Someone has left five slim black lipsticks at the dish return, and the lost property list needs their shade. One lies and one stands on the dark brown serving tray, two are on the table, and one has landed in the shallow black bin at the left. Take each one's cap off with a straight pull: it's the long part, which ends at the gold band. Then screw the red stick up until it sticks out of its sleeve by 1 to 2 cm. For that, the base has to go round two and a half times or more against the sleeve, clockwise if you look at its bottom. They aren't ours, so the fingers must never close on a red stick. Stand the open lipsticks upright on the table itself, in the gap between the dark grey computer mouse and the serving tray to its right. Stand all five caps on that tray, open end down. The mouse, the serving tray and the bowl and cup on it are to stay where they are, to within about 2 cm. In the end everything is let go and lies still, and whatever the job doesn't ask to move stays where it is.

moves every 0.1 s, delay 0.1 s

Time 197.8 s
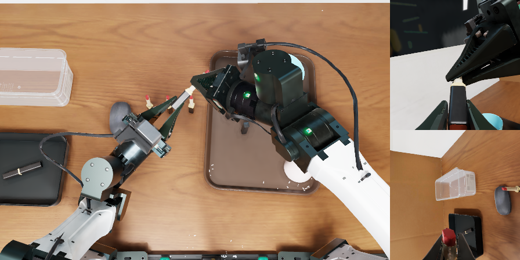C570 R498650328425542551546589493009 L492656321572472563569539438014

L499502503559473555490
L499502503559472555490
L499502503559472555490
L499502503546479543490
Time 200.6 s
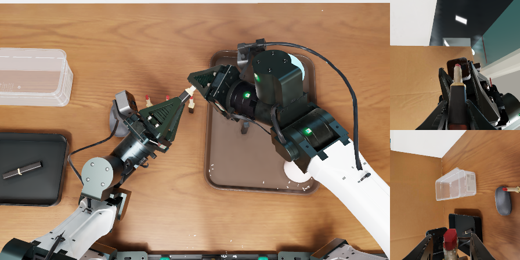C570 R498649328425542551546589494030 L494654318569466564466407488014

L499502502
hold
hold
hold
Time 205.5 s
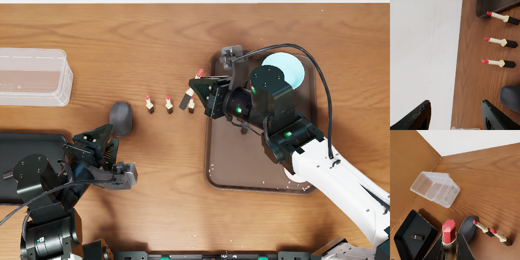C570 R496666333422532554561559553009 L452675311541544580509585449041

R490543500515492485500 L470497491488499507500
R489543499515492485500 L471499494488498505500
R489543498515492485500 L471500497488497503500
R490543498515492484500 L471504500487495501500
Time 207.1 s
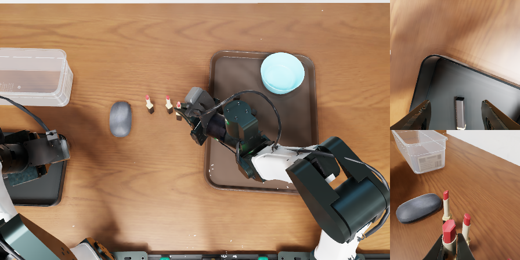C570 R487703333420528552554499584009 L406704305514597520528515405041

R500531494497499496500 L472510498488496507500
R500528495497499497500 L474508499490497506500
R500528495496499497500 L474509500490497506500
R500528494496499497500 L480508499491497504500
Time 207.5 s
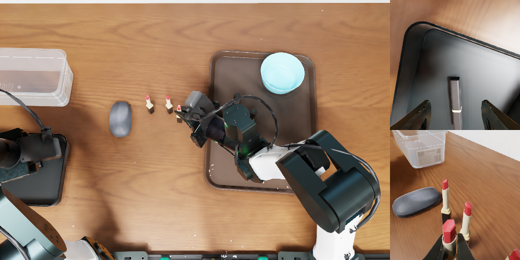C570 R487706334420528552554498584009 L400707304508599509529507404041

R500525494496499497500 L482505500493497504500
R501523494496499497500 L484503501494497503500
R501522494496499497500 L486502501495498503500
R501521494496499497500 L488502501496498502500
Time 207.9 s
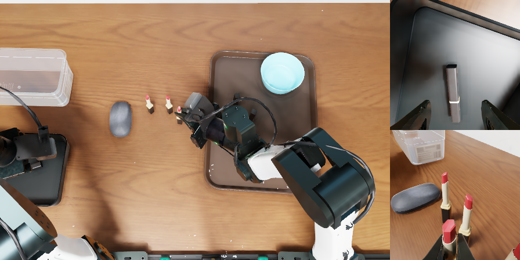C570 R487707334420528552554498584009 L395710304504600501529500404041

R501521494496499497500 L489502501496497502500
R501521494496499497500 L489502502497497502500
R501522494496499497500 L489503502497497502500
R501521494496499497500 L492501502498497501500
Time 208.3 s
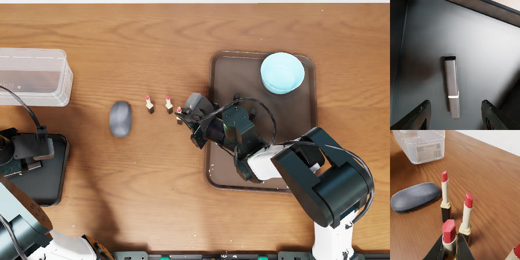C570 R487709333420529552554499584009 L393711303501600497529496404041

R501517494497499498500 L494499503
R500511496 L495497503
R500512495 L496497504
R500510496 L497498503
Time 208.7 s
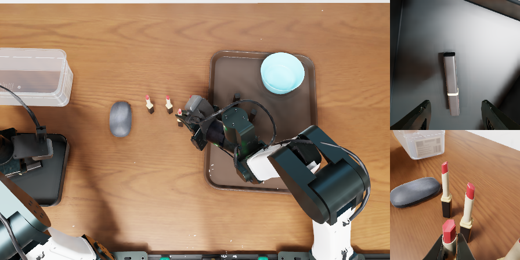C570 R488711333420531552554499584009 L392712303500600496529496404041

R499506497 L497498503
R499502498 L498499502
R499501499
hold
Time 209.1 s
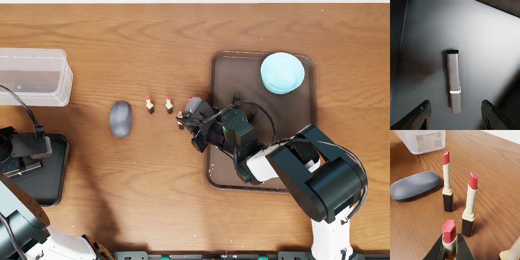C570 R488713332420532551554500584009 L391711304500600496531496405041

hold
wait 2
L500507501
L500515501500499499500
L500528501500498499500
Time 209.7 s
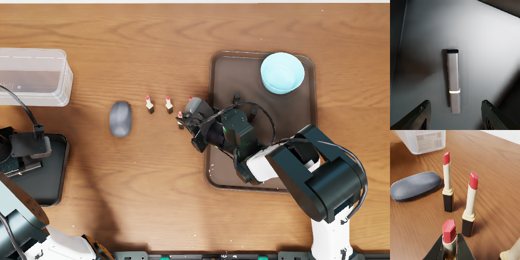C570 R488713332420532551554500584009 L391712304501600496532496405041

L500538500500496499500
L504542494498496497500
L506541492497496497500
L507531493498498497500
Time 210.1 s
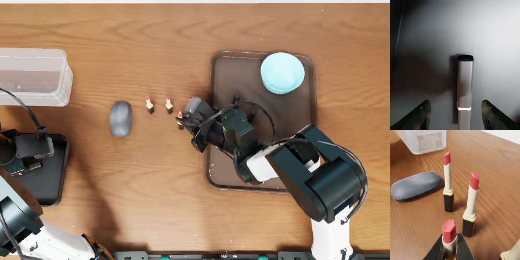C570 R488713332420531551554500584009 L389723306500600497535498406041

L507523493498499498500
L507514493
L507510493
R500500500500500499528 L507508493498500498490
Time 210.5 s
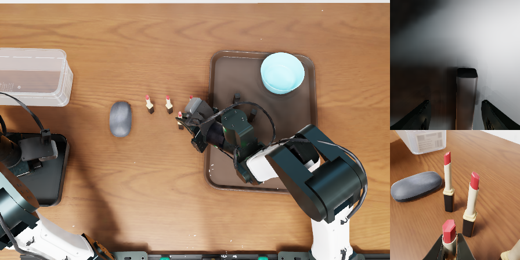C570 R488713332420531551554500584009 L389727306500600497536497407041

R500500500500500499528 L506507494498500498490
R500499500500501500515 L506507494498500499495
R500498501 L506506495
R500498501 L505506495
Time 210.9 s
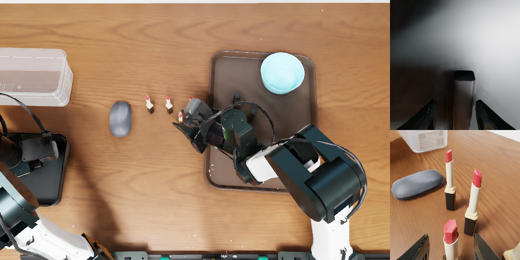C570 R487713332420532550553500585035 L390729304501600496536495407032

R501498502 L503503497
R501498502 L501501499500500500469
R501498502 L501501500500500500469
R501498502 L501500500500500500487
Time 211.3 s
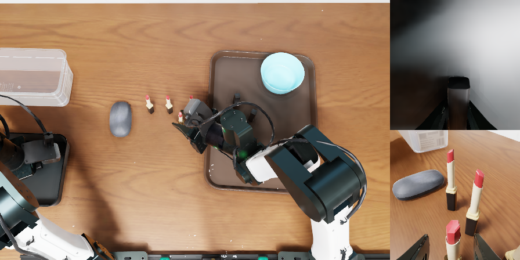C570 R487713332420532550553500585035 L390729304502600495537495407014

R501498502 L500500500500500500487
R501498501 L500500500500500500487
R509493496 L501489500
R518488490 L503477500500499499490
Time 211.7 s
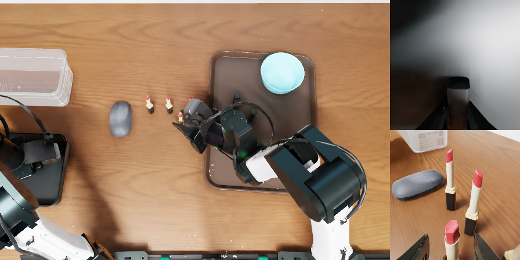C570 R488714331420533550553500585035 L390729304502600495537495407014

R528472486502503505506 L511464503501496496490
R532453486506504511506 L515452511503493496490
R535440487507507517511 L524446521506488494490
R536438485505508520508 L537447525507485491490
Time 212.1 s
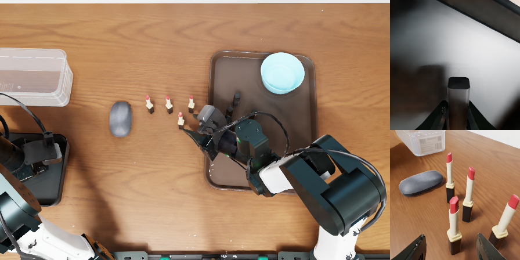C570 R497705326421525556558500582045 L397721301511599489541485410014

R532445486503507520513 L540455523506484489490
R529452489502507518509 L537460522506484490490
R527459491501507517500 L534463521506484490490
R520469494501506513500 L524469518506488493490
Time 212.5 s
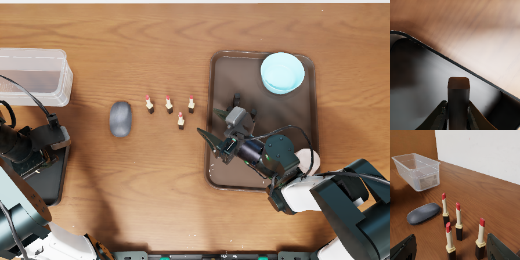C570 R506689321422506563563507577057 L411712303526596491552478417014

R520468495501506513507 L525469517506489493490
R524466495501507513507 L528467516505489492490
R528458494503508515500 L534463517505488490490
R522465496503507512500 L525467517506490493490
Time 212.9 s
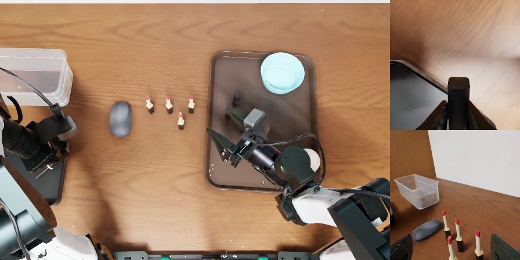C570 R512679318426495567566514574064 L419706305535593493559472424014

R522468495502507513500 L526468516506489493490
R525467494502508514500 L530466514505489491490
R529460493503509516500 L535463515504488490490
R524467495503507513500 L527467514505490492490
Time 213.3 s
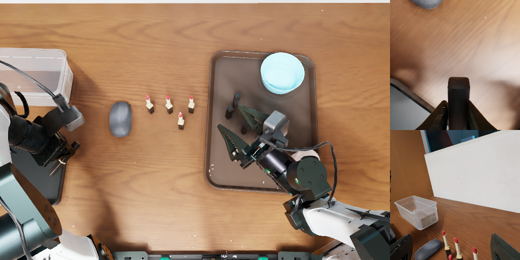C570 R517668315432483571568520570064 L428701307544590497564467431014

R525467495502508513500 L535463516505487489490
R528467494501509514500 L545457515504484486490
R524472495502507512500 L550453515504484484490
R516484499501505508500 L548453514504483484490
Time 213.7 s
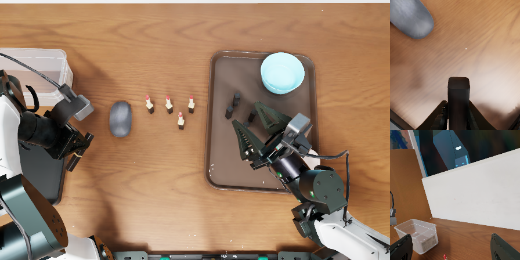C570 R524657313440470574570526567064 L442692310555584505569459441014

R509499502497503503500 L543458513503484484490
R507500502498502502500 L543459512502484484490
R506498501 L544460511501484484490
R505498501 L543461509501485484490
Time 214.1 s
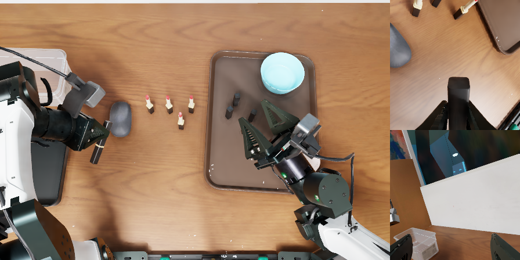C570 R525657313441471576570529565064 L453684313562577514571451449014

R504498500 L543462505500485483490
R503499500 L544464503498485483490
L543465501497486483490
L543466500495485482490
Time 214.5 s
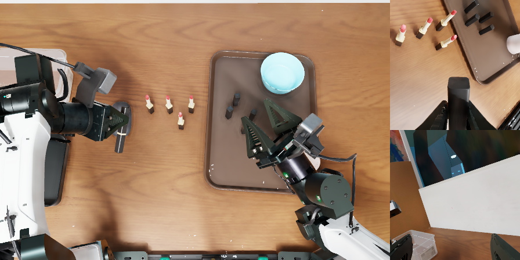C570 R526656313442471576570529565064 L466675317569568525571444457014

L542466499494485482490
L540468498493486482490
L540470499493485482490
L541472501492485482490
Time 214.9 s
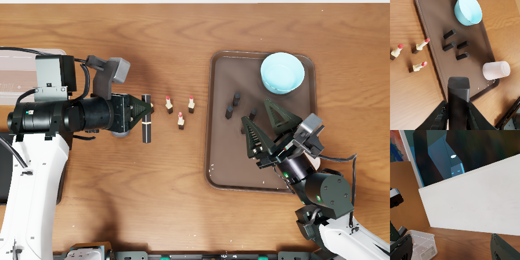C570 R526656313442471576570529565064 L479667320575556536566434465014

L533478499491487485490
L530482503491486486490
L531484508493484487490
L522488505493488491490
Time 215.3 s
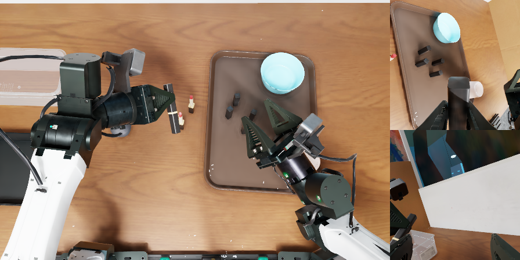C570 R526656313442471576570529565064 L492661323579545542558423473014

L521488506493486491490
L525485512496485489490
L533483514497484488490
L533486516494483487490
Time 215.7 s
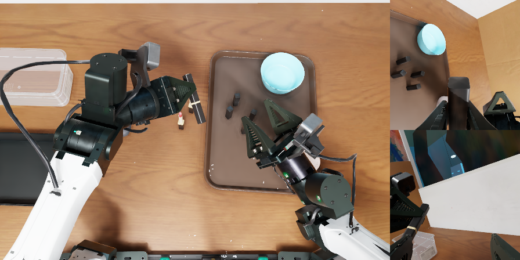C570 R526656313442471576570529565064 L503656326579536549551416480014

L532490517493482488490
L529494517493482489490
L517494513495485492490
L513495506497488494490
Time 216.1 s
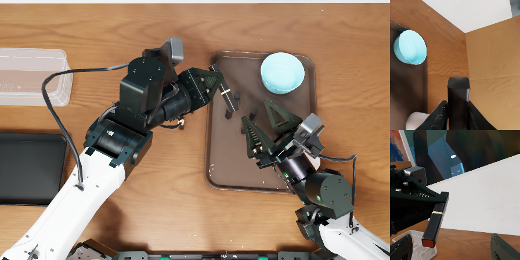C570 R526656313442471576570529565064 L515654330577530556542410491014

L512495500499490496490
L515497495500492497490
L509500497500493498490
L505500498500494499490
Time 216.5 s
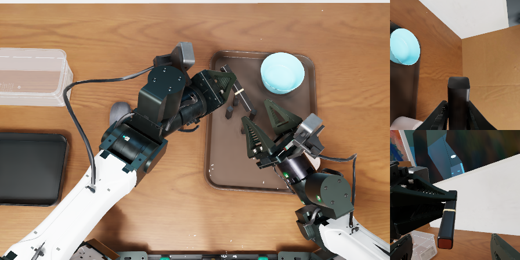C570 R526656313442471576570529565064 L520654328574528561539408495014

L503499497501496500490
L505498495502497500490
L505497494502498500490
L504496493502498500490
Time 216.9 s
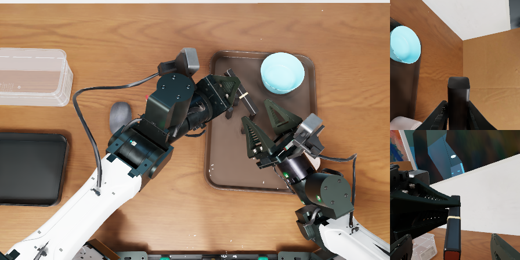C570 R526656313442471576570529565064 L521656327574529561539408496014

L504495493502498499490
L503494493503498499490
R500500500500500500486 L502491495503498499490
R500500500500500500486 L500489497503498499490
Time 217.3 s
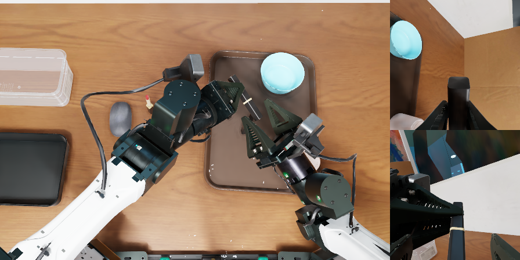C570 R526656313442471576570529565057 L523658325573530561540408497014

R500500500500500500493 L499488498503498499490
L498488498504498499490
L499487498504498499490
L499488498504498499490
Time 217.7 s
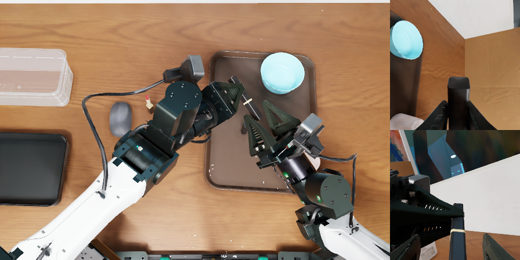C570 R526656313442471576570529565050 L523658325573530562540408497014

R500500500500500500484 L499488498503499499490
R500500500500500500484 L498490499
R500500500500500500492 L499494500
L500496500
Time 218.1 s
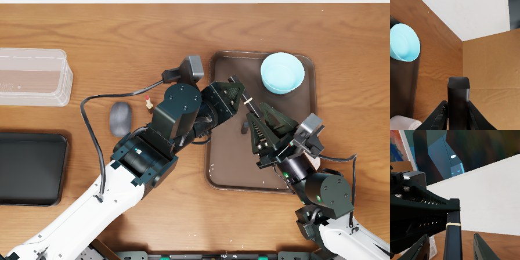C570 R526656313442471576570529565035 L523656325572528563539408496014

L501497500
L501497500
L501497500
L501497500
L501497500
L501497500
L501497500
L500497500
L500497500
hold
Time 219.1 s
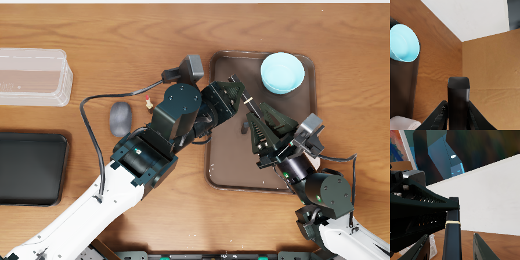C570 R526656313442471576570529565035 L523655325572527564539408496014

hold
hold
hold
hold
R500500500500500500466
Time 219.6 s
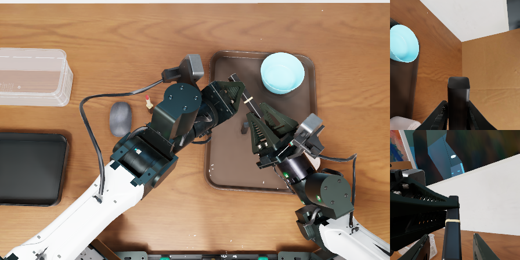C570 R526656313443471576571529564024 L523655325572527564539408495014

R500500500500500500466
R499500500500500500487
R499500500500500499487
R499500500500500499487
L500501501500500500527
L500500501500500500527
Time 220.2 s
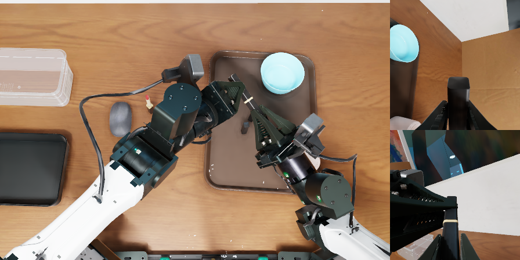C570 R526657314443471577571530564014 L523655325572527563539408495020

L500500501500500500520
R500498499
R500497499
R500497499
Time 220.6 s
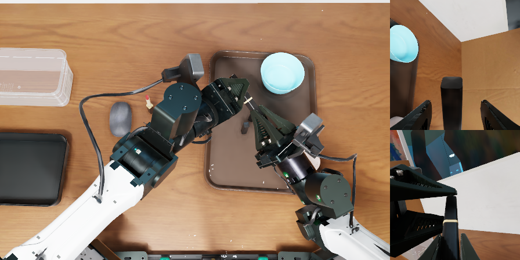C570 R526657314443471577571529564014 L523655325572527564539408495040

L499501501498505500500
L499501502495510501500
L500501502492517501500
L503503502490522501500
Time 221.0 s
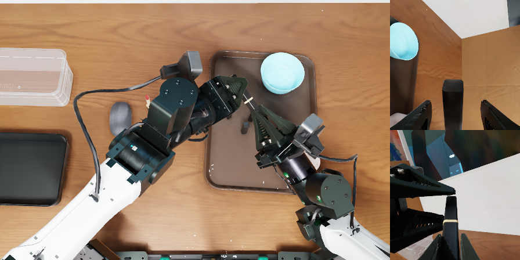C570 R526657313443471577571529564014 L521653326576529559539408496040

L506507500488527501500
L507507497488529501500
L507504495490528499500
L507501494492526498500
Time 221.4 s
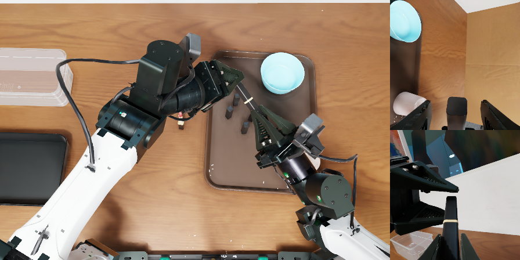C570 R526657313443471577571529564014 L520654327585539536541409500040

L507502493495519497500
L506502495498513497500
L504505495498507498491
L502506499498504499491
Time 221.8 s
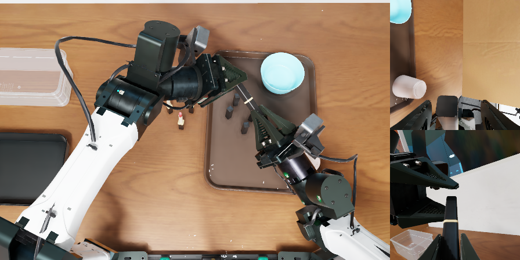C570 R526657313443471577571529564014 L522652325590537523539408496036

L500508501497502500495
L500508501497502500500
L500507501497502500500
L500505501
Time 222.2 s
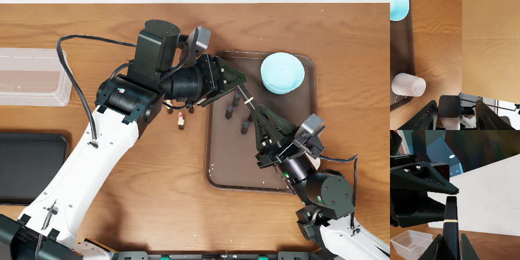C570 R526656313443471577571529564014 L522653325590537520539408496031

L500502500499500500469
L500500500500500500469
L500499500500500500487
L500499500500500500487
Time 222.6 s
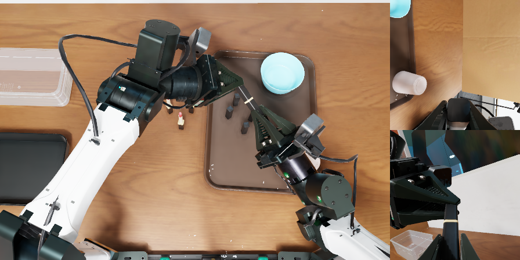C570 R526656313443471577571529564014 L522654325591538519539408497014

L500499500500500500487
L498498504
L495497507
L489494515
L484491522
R501503501 L477488531503498500490
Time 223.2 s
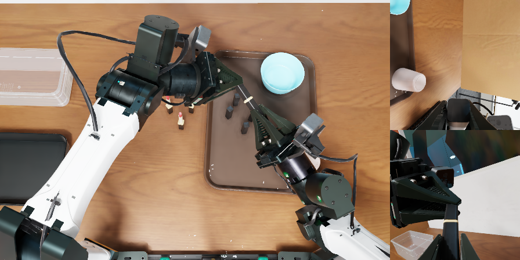C570 R526655314443470576571529564014 L521653326591538515538408499014

R501504500 L471485539505496500490
R501504500 L477491527507500501490
R501503500 L486498514508504502490
R501503500 L493509497513507504490
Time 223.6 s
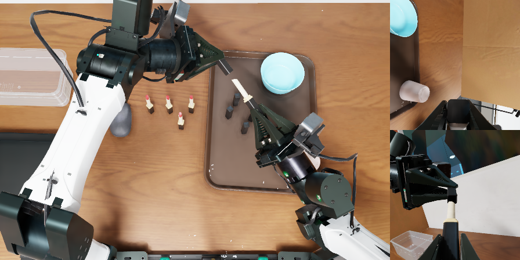C570 R526656314443471577571529564014 L511650338590538521540408497014

R501502499 L498516486518509506490
R501502499 L500525475521510508490
R500502499 L500527467524509510490
L502525463526509510490
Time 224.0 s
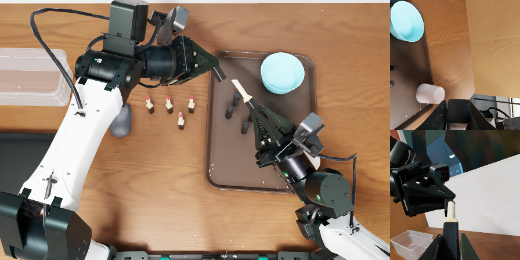C570 R526656314443471577571529564014 L510656334589540521544413477014

L504526462527510511490
L503530464526509512490
L502533466525508512490
L503537470525508512490
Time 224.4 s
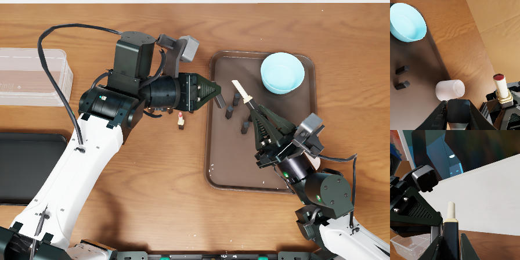C570 R526656314443471577571529564014 L511664323588542522547427450014

L505539473524507512490
L507544477523507512490
L508547479522506512490
L508548481522506512490
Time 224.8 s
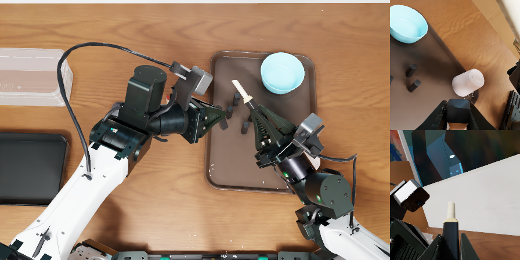C570 R526656314443471577571529564014 L515676316587543525546449427014

L507548480522506512490
L507548481522506512490
L507548481522505512490
L506549482521505512490
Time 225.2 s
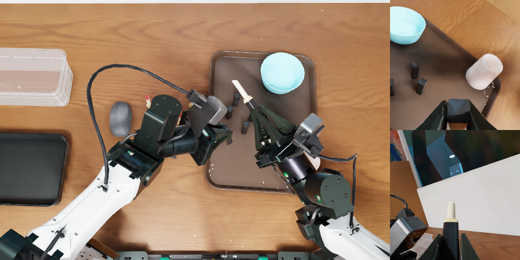C570 R526656314443471577571529564014 L519686312586543528543470415014

L505555482519504513490
L502559485515503513490
L499560486512502512490
L495556490507500509490
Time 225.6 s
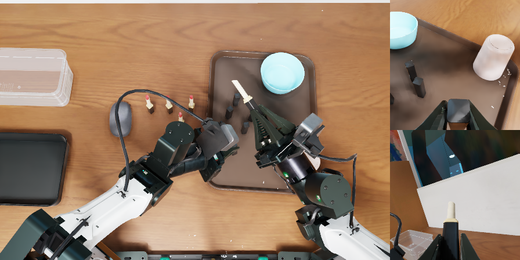C570 R526656314443471577571529564014 L523701308585543531538492408014

L493551491503499508490
L493544492500498506490
L494536491499499505490
L493531491498499504490
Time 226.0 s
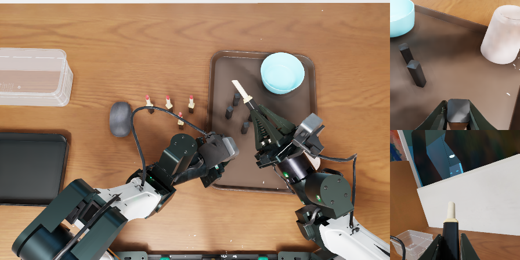C570 R526656314443471577571529564014 L523711309583544533538496408014

L493527490498499504490
L493524490498499504490
L493521491498499504490
L494520491498499503490
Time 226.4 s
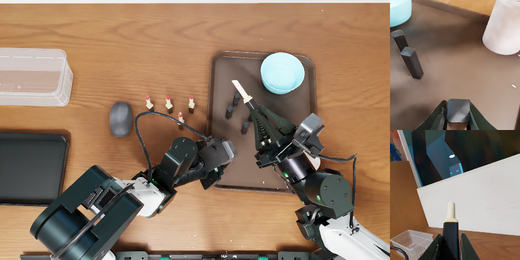C570 R526656314443471577571529564014 L522716308583545532538496408014

L494520491499499503490
L493521490498499503490
L493519490498499504490
L493515490498498504490
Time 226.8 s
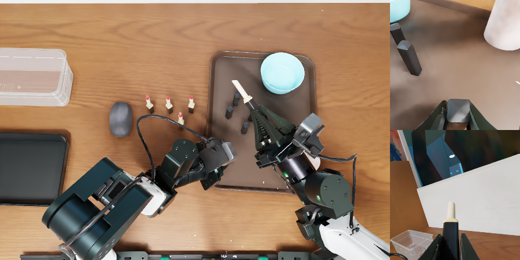C570 R526656314443471577571529564014 L522719308583545532538496408014

L493511491498498503490
L494510491499499503490
L494510491498499503490
L494510491498499503490
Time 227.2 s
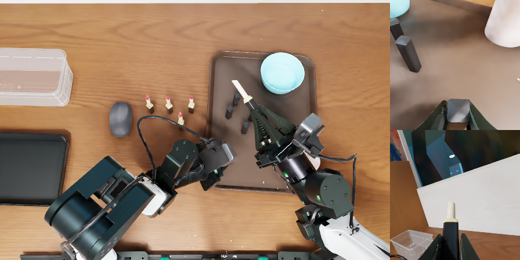C570 R526656314443471577571529564014 L522720308583546533538496408014

L495508493
L497504496
L499502498
hold
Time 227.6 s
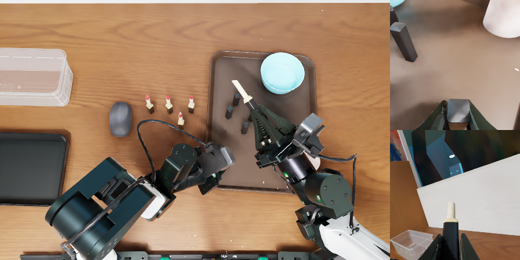C570 R526656314443471577571529564014 L521722306581548533539496408014

hold
hold
hold
L500499500500500499523
